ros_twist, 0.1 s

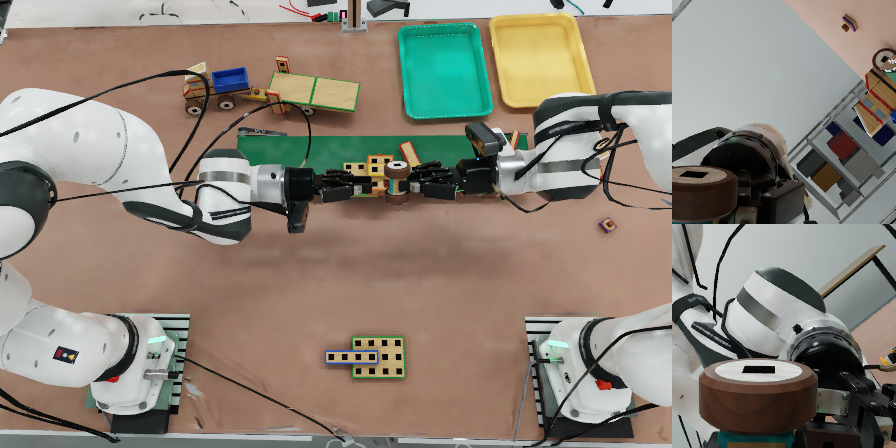R 307 -97 290, -7 100 0, 76 5 -65, 31. L 323 -27 244, -1 -100 1, 70 -1 -71, 43. Camera -22 4 1024, 31 4 -95, 1 -100 -4

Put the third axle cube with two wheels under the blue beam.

right_twist: {linear: {x: -0.153, y: 0.058, z: 0.156}, angular: {x: -0.34, y: -0.79, z: 0.79}}
right_gripper: {position: 0.000}
left_twist: {linear: {x: -0.003, y: -0.002, z: 0.004}, angular: {x: 0.00, y: 0.00, z: 0.00}}
left_gripper: {position: 0.043}
